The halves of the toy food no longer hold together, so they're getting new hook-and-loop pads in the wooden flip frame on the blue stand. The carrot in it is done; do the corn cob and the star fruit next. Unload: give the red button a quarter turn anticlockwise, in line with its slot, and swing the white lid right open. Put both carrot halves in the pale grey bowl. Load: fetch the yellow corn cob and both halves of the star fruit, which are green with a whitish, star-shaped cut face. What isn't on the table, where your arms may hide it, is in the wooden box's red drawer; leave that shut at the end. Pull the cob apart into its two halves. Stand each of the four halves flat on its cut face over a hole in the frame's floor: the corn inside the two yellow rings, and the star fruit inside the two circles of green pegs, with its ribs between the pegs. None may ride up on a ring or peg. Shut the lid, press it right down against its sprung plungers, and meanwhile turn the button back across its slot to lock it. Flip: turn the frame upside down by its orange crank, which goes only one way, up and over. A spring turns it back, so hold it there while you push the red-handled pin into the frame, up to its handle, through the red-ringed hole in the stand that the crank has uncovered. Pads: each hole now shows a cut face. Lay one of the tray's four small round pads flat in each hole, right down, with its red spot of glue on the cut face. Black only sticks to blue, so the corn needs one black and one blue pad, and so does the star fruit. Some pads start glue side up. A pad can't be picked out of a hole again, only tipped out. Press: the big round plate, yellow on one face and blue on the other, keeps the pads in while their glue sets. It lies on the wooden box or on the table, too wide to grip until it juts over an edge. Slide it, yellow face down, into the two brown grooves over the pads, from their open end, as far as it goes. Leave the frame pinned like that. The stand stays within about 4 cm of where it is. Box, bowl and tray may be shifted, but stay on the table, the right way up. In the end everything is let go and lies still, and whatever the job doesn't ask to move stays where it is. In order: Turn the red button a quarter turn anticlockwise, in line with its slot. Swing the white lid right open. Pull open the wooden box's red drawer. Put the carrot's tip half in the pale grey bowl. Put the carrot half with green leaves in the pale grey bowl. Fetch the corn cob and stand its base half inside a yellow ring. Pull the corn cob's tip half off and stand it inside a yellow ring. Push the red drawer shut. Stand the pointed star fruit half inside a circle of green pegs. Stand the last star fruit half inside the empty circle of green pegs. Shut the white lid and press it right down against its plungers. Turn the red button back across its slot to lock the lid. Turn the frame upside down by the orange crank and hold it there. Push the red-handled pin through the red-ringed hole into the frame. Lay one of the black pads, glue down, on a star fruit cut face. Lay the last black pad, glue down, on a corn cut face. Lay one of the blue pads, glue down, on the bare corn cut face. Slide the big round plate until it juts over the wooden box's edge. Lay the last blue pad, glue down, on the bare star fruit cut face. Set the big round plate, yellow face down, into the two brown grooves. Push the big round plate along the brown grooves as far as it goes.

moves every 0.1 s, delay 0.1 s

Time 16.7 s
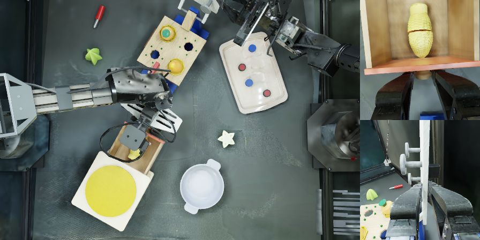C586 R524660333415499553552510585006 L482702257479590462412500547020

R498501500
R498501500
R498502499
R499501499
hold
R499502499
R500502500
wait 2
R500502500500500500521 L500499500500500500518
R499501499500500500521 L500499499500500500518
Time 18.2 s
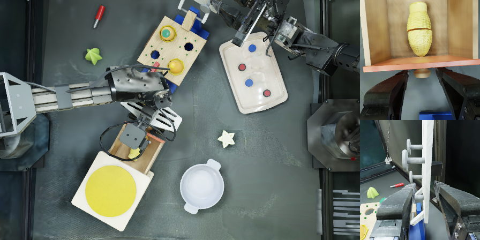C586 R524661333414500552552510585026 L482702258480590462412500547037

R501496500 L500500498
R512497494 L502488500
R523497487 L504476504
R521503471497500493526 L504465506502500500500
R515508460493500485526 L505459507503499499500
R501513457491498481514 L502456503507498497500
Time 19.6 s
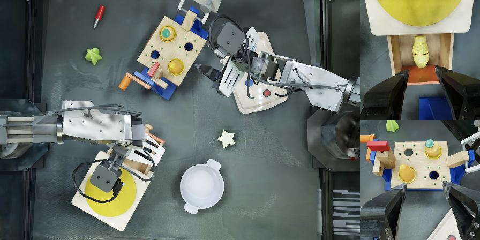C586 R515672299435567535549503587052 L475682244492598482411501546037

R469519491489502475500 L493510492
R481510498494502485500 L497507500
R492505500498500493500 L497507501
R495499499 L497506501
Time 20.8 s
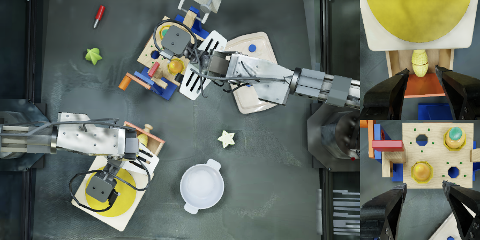C586 R506678296457586526551499586052 L473684241492598483411500545037

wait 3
R495509502
R490519504499500501500
R487523507
R487523508
R490519507
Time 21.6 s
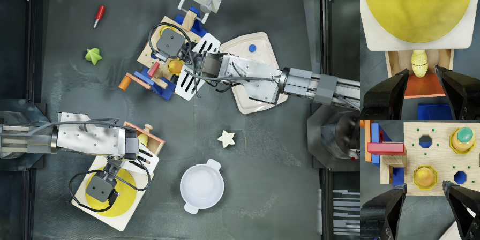C586 R502685296456586525550500587052 L473685241492598484411500545037

R492515507
R495508507
R499503506
R500499505
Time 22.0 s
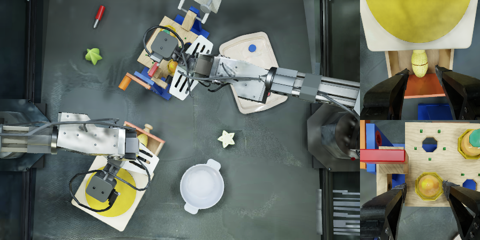C586 R499690297456587524549500587052 L473685241492598484411500545037

R501498505
R501499505
R501499505
R501499504500502500460
R501499502500501500460
R500499500500501500463
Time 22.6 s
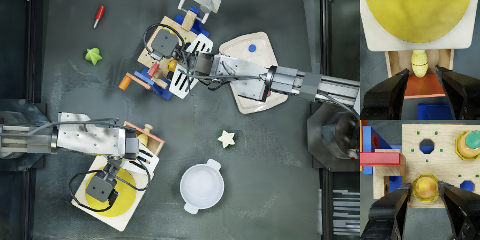C586 R500690298456586525550500587033 L473685241492598484411500545037

R500499500500501500473
R500499500500500500474
R500500500500500500474
R500487499
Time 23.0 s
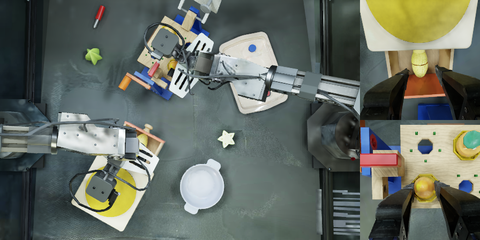C586 R500690298456586526551500586027 L473685241492598484411500545037

R500475500
R506461489500495499490
R512450478500491499490
R521454459500484497490
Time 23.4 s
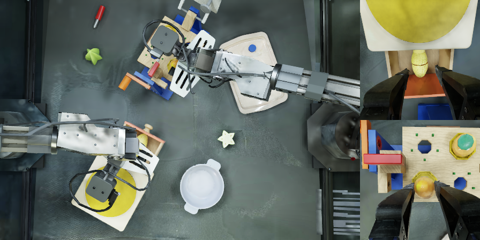C586 R501683297458588524549499587027 L473685241492598484411500545037

R526464441500479496490
R527479428499476494490
R527491424499476493490
R524501423499476493490
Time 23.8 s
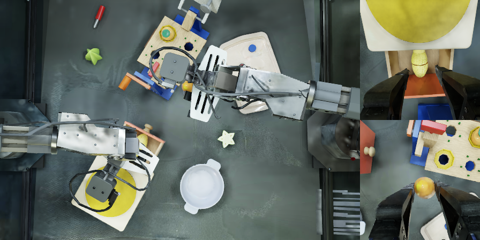C586 R509671278458590514526497596027 L473685241492598484411500545037

R521507423499475493490
R516516424499475493490
R513521426500476493490
R509528427500476493490
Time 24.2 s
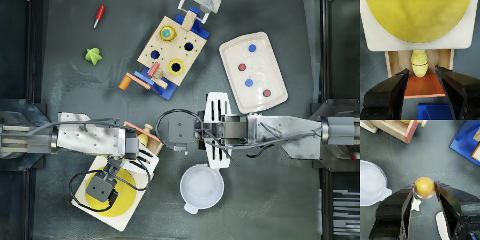C586 R515673252462592502497496600027 L473685241492598484411500545037

R506535429500475493490
R502543435500476493490
R498546440500477493490
R496540451500480494490
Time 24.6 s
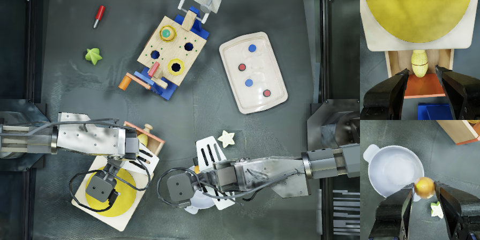C586 R515684228470595492467497594027 L473685241492598484411500545037

R494534459500483495490
R496520475500490497490
R499510488500496499490
R501503495
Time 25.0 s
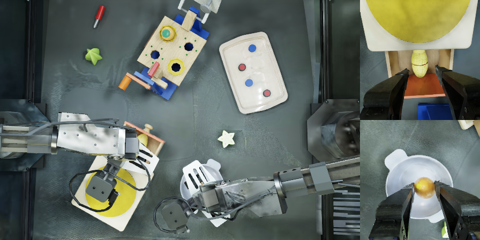C586 R514694217476596488452499587027 L473685241492598483411500545037

R501502496
R502502496
R502502496
R502502497
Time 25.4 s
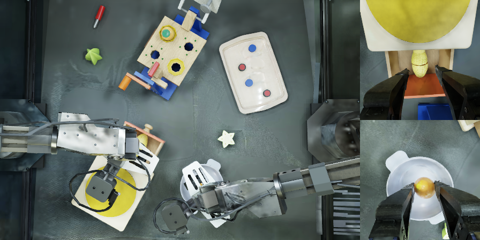C586 R513694216476596488451498587027 L473685241492598483411500545037

hold
hold
hold
R501512499
R502522497
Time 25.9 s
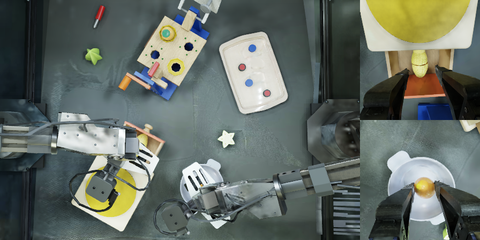C586 R513695216476596488451499587027 L473685241492598483411500545037

R504530497
R504531497
R504527499
R502522500
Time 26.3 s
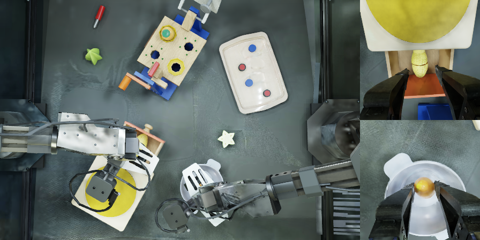C586 R514704214476596488451499587027 L473685241492598483411500545037

R502513501
R503507501
R503503501
R503502501
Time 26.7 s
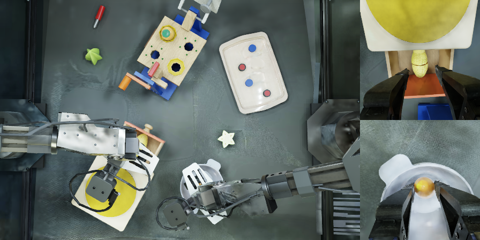C586 R514707214476596488451499587027 L473685241492598483411500545037

R502501501
R503503501
R502502501500500499514
R501501501500500499510
R501501500500500500507
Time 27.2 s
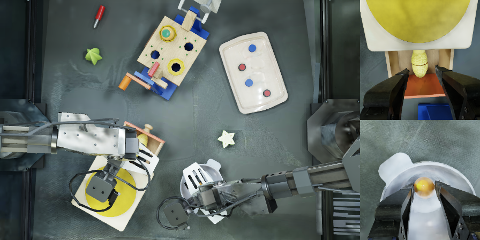C586 R514708214476596488451499587033 L473685241492598483411500545037

hold
hold
hold
R499484500
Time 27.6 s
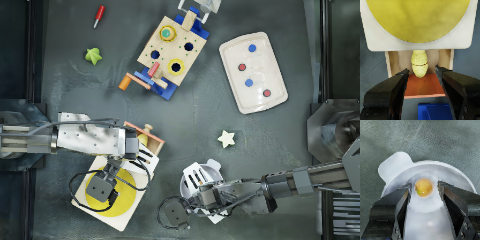C586 R514708214476596488451499587037 L473685241492598483411500545037

R500470500
R503451506500504501516
R504438511499508502516
R513441533499520501509
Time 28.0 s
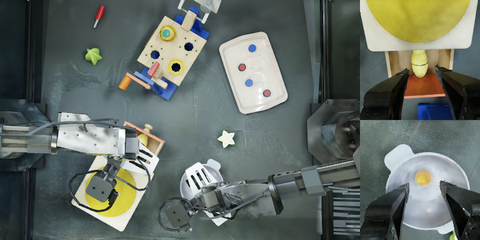C586 R517700215479597489452499588048 L473685241492598483411500545037

R519448553500530501500
R516459572501536501500
R510468579501537500500
R502476582501537500500
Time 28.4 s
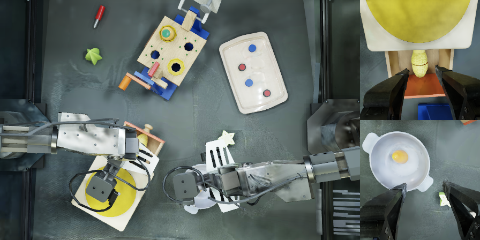C586 R522683233476597497485499599052 L473685241492598483411500545037

R496480583502537501500
R488483582502537502500
R481483581502537503500
R476490581502538502500
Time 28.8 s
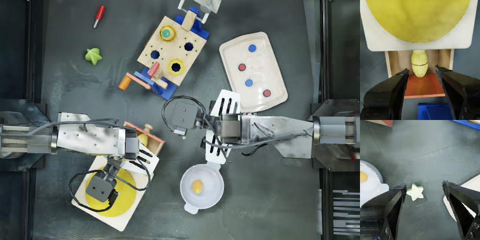C586 R521677261477597509531498595052 L473685241492598484411500545037

R473494581502538502500
R470497580503539503500
R468499579504539503500
R465501576504537504500
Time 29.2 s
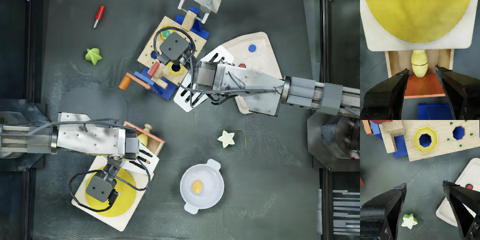C586 R511677289482596521572498570052 L473685241492598484411500545037

R464502573504536504500
R468502561504531504500
R473500550504526503500
R484497530503515503500
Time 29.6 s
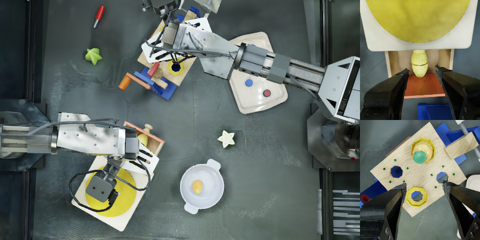C586 R499680311490595530594499535052 L473685241492598484411500545037

R494494516503506502500
R498492508502502502500
R499492506
R499493506
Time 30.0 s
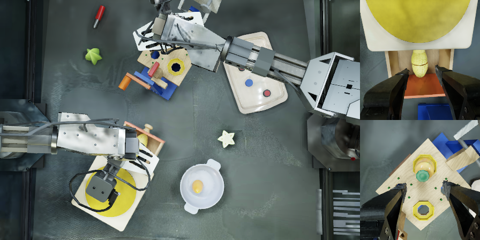C586 R497680315492594532596499527052 L473685241492598484411500545037

R500492506
R500494505
R501496504
R501498502
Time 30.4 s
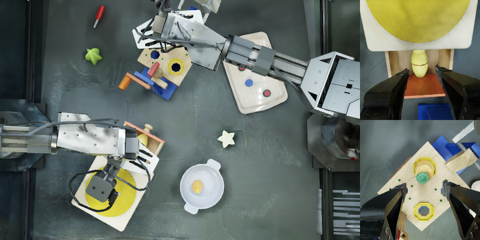C586 R496679316492594533596500526052 L473685241492598484411500545037

R500498501
R500498500
R500498500
R500498500
R499498500
R500498499
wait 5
R500508504
R499518509
R500524511
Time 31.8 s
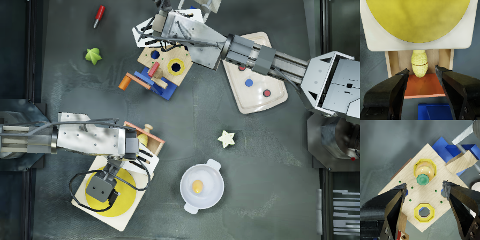C586 R496679317490594533597501526052 L473685241492598484411500545037

R501530511
R501531509
R501530506
R501523502
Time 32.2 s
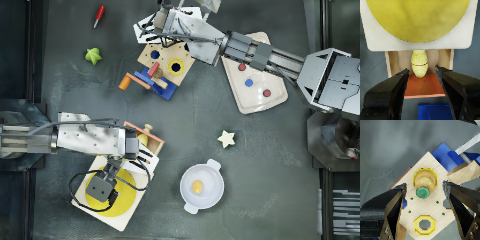C586 R495685321489593534597502526052 L473685241492598483411500545037

R501517500
R503513500
R502512500
R502513500
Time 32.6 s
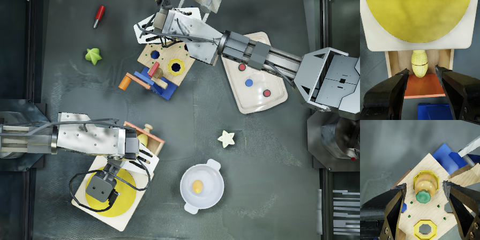C586 R495687321489594534597502526052 L473685241492598483411500545037

R502510500
R502505501500501499460
R501503500500501499460
R500502500500500500462
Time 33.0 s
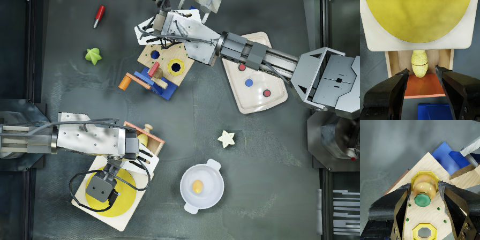C586 R496689321491594533597500525035 L473685241492598483411500545037

R500501499500500500470
R500501499500500500470
R500501499500500500470
R501486500
R501472499
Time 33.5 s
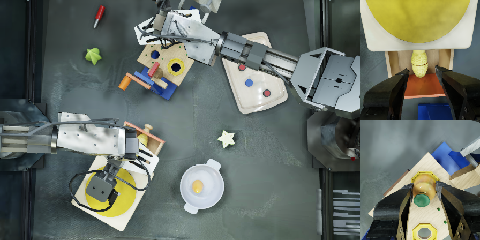C586 R496689321491594533597500525031 L473685241492598483411500545037

R510463484499493499490
R519458471498485498490
R529462452497477497490
R536474436497471496490
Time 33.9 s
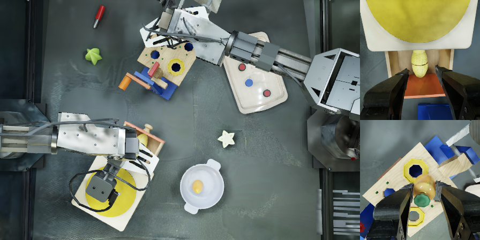C586 R502682316493595530594496535031 L473685241492598483411500545037

R536483427496469496490
R535489425496468496490
R533494425495469496490
R532496425495469495490
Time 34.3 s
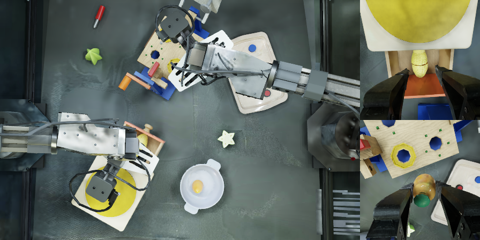C586 R515678293490597522574492567031 L473685241492598483411500545037

R528500423496469495490
R526504421496469495490
R521507420496469495490
R518510420495469495490
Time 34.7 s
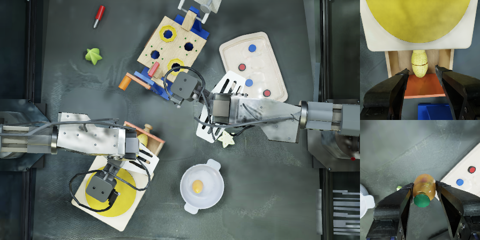C586 R525679266491599514544491590031 L473685241492598483411500545037

R513516421495469494490
R508519421496469494490
R497525425496470494490
R489532429496470493490
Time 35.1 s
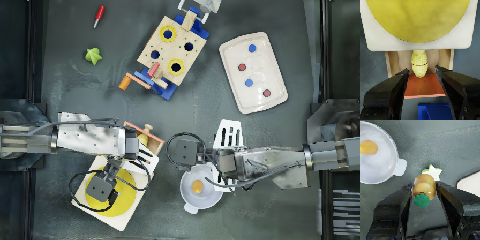C586 R529684239494600506507494600031 L473685241492598483411500545037

R482529442496475495490
R481525452497479496490
R486514471498488499490
R493506484498495500490
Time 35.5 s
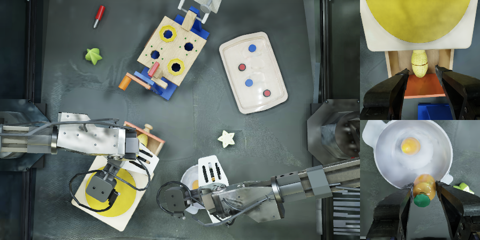C586 R525694222499600503478497598031 L473685241492598483411500545037

R496500492
R497499494
R497499495
R497499495
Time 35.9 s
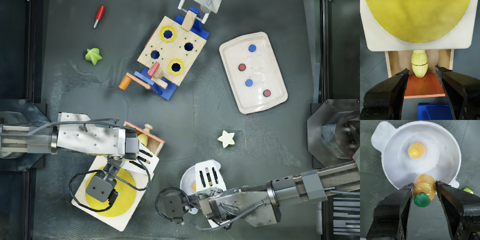C586 R524695220499600502476498597031 L473685241492598483411500545037

R499499496
R500499498
hold
hold
